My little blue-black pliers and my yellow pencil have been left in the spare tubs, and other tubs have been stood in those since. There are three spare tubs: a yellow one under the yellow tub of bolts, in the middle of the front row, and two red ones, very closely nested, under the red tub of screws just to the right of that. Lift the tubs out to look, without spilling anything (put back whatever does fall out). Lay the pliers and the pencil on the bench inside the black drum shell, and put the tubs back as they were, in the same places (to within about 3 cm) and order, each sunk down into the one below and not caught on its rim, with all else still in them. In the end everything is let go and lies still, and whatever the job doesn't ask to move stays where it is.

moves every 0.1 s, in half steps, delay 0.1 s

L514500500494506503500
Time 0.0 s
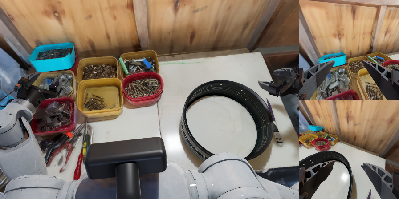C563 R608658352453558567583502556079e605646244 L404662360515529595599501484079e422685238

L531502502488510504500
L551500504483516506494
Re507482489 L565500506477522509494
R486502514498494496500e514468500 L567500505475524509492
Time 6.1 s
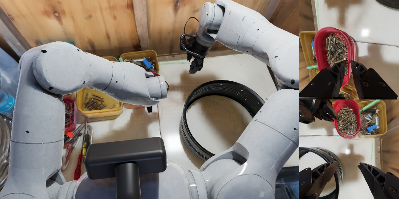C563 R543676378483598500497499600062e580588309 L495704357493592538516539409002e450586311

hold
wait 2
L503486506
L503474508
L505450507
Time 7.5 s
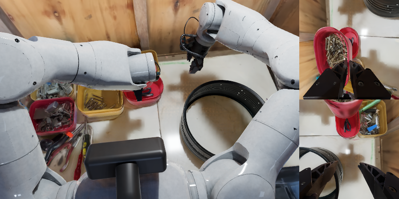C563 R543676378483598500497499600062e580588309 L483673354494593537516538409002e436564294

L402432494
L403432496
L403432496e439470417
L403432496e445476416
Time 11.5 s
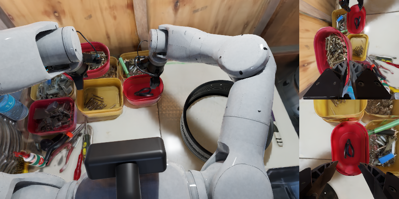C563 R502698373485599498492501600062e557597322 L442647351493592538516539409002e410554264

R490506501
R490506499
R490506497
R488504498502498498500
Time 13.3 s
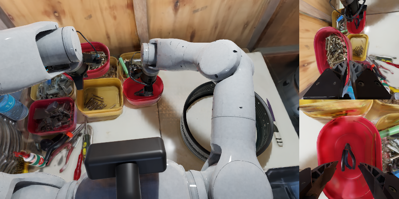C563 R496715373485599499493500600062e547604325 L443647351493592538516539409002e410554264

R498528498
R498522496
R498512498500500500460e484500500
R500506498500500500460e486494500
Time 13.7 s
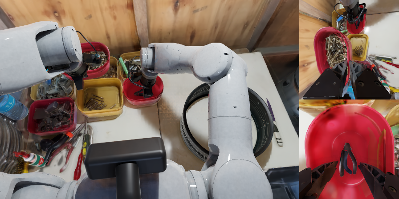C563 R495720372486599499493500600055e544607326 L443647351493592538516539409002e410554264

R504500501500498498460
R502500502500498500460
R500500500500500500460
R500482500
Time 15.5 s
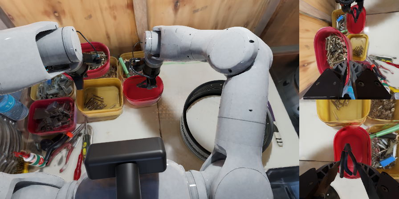C563 R500697370486599498493501600048e551589321 L443647351493592538516539409002e410554264

R558464478
R558464478
R556462479
R555462477
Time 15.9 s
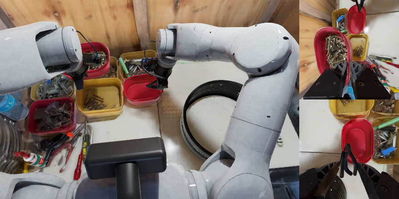C563 R513689364486599499493500600048e562581314 L443647351493592538516539409002e410554264

R557464476
R557466476
R559470476
R559474474e557492456
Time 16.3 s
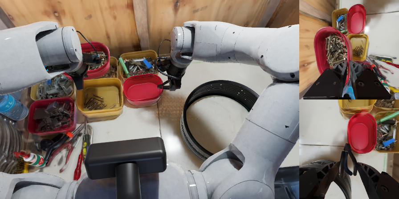C563 R523683360486599499492500600048e571577307 L443647351493592538516539409002e410554265

R561480474e559498456 L520512499
R561482474 L538522501
R561488472 L552534499
R563492472 L557538501
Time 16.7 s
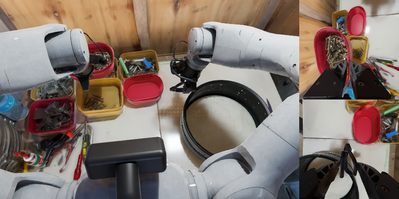C563 R536679354486599499492500600048e582576298 L448650352493592539517540410002e412554268

R563496472 L561538500
R563496474 L561536502
R563498472 L559538503
R563498472 L559538501
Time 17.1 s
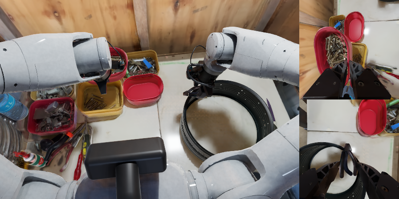C563 R549679348487599499492500600048e590577289 L460657353493592539516540410002e419555277

R563498472 L559538501e555504535
R561498474e541524446 L559536503e561504533
R561500472e541528446 L557536505
R559502472 L557536505
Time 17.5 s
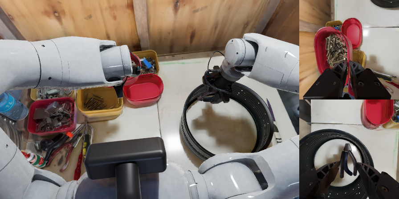C563 R564679342487599499492500600048e599580278 L473666354493592539516540410002e431558286

R559510474 L559536503
R559516474 L557536503
R555530475 L559536503
R550540478 L557538503e561520520
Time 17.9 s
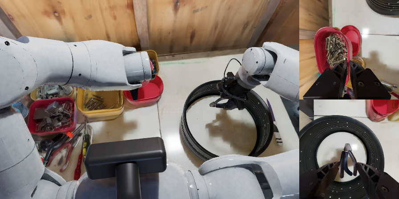C563 R576683336486599499492500600048e603584270 L485673354493592539516539410002e441562293

R538552483 L555542503e561522520
R527560488 L549544506
R513568492 L533554502
R505572493 L520562499
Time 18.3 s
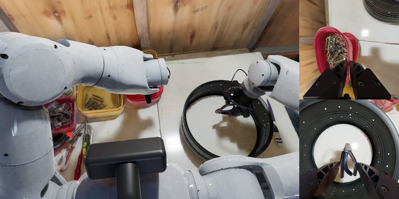C563 R582694334486599500492499600048e606589270 L496682355494592539516540410002e451568298

R501572496 L504564498
R499572496e517564510 L498562498e497546537
R499570496e517568506 L494558499e488546536
R498568496 L496554497
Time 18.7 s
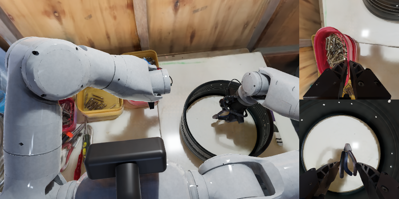C563 R582708334487599499492500600048e608599272 L497694355493592539516540410002e454576304

R499554496 L496548499
R499544494 L494542501
R499536496 L492536501e485534522
R501536496 L492532501e478534521
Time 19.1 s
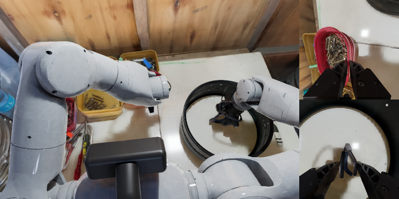C563 R582716334486599500493499600048e609606274 L497701355494592539516540410002e454581307

R501522496498498498515 L496520497498500498525
R503508496498498498515 L498506496498500498525
R502500500500500500513 L495506493498500500516
L497506490
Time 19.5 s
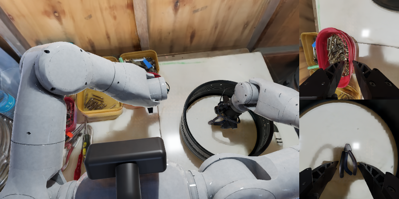C563 R582720334486599499492500600060e609606276 L496704357494591540516540410024e451585310

L496508488
L496508488
L497506492
L497504494
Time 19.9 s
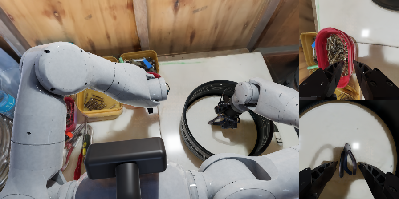C563 R582720334486599499492500600062e609606276 L496704356494592540515540410025e451585310

L498502496
R500484500 L499508492
R500466500 L501512490
R497444506 L501516494
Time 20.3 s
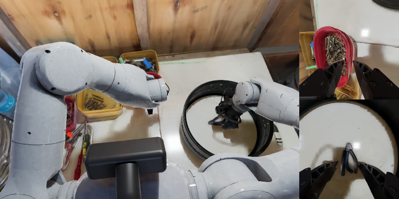C563 R583718333487599498492501600062e609606275 L496705355494592539516540410025e451585310

R495428509 L500516502
R496436513 L499512506e489518509
R501434510 L499504506500500500475e487514508
R501430504 L502500502500500498475
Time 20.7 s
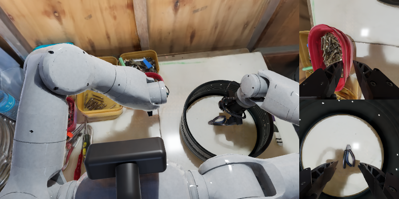C563 R582706333486599498493501600062e609601270 L495708355494592539515540409019e451588311

R503422506 L504500498498500498488
R502426504 L501502496498500500495
R502434504 L502500498500500500495
R502446504 L502500498500500500495
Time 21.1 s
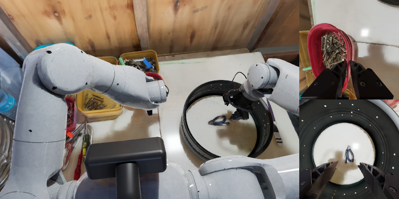C563 R582691333486599498493501600062e607590267 L495708355494592539516540409006e450588311

R502458504
R502468502
R500474500
R500478500
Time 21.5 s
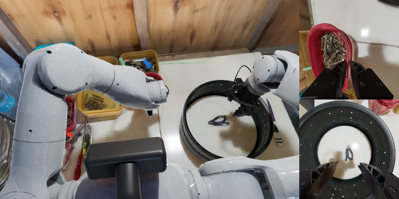C563 R582684334486599499493500600062e606586265 L496708355494592539516539409006e450588311

R500480502
R500484502
R500484502
R500484502
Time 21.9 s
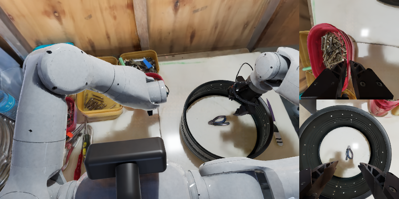C563 R582681334486599498493500600062e605585264 L496708355494592539515539409006e450588311

R500486502
R500486502
R500490502
R500494502
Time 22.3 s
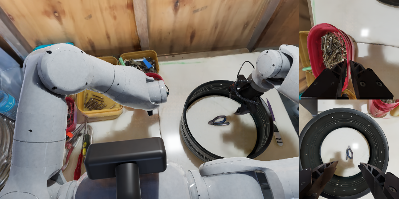C563 R582679334486599499493500600062e604584264 L496708355494592539516539409006e450588311

hold
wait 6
L502488502
L502476504
L503456508
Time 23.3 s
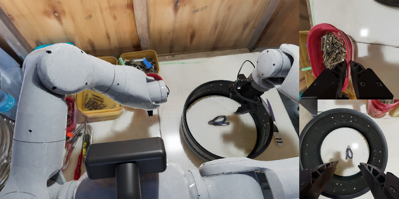C563 R582678334486599499493500600062e604583264 L496707354494593537515538409006e450587311

L502438516
L502414516
L502398512
L492386515506500499495
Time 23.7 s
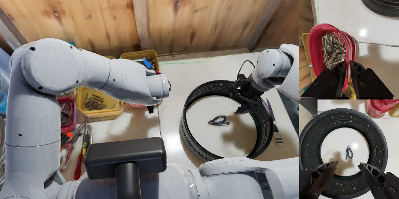C563 R582678334486599499493500600062e604583264 L496696353493593536515537408006e448580307

L484384514506500499495
L453396512508500499495e460424439
L431410509508500499495e451426432
L406422508506500501495
